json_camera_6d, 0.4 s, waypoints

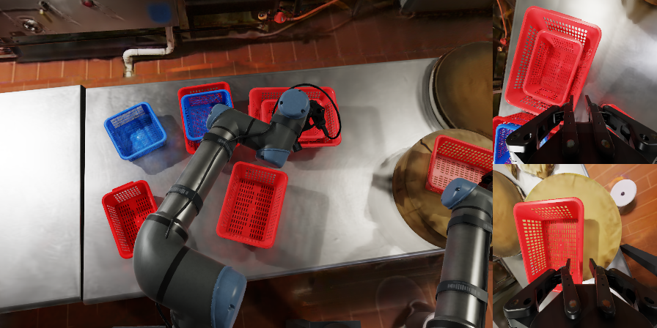R 667 92 1083, 2 14 99, -33 94 -12, 42. L 137 -83 1197, 7 21 98, 36 91 -22, 26. Camera 1255, 4 -34 -94
{"right": {"position": [0.667, 0.092, 1.083], "rotation": [0.944, 0.324, -0.067, -0.330, 0.936, -0.124], "gripper": 0.042}, "left": {"position": [0.137, -0.083, 1.197], "rotation": [0.930, -0.368, 0.011, 0.361, 0.906, -0.220], "gripper": 0.026}}

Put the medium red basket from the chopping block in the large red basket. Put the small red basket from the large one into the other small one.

{"right": {"position": [0.669, 0.094, 1.089], "rotation": [0.943, 0.325, -0.064, -0.331, 0.935, -0.124], "gripper": 0.042}, "left": {"position": [0.176, -0.100, 1.239], "rotation": [0.998, -0.022, 0.051, 0.030, 0.987, -0.158], "gripper": 0.026}}
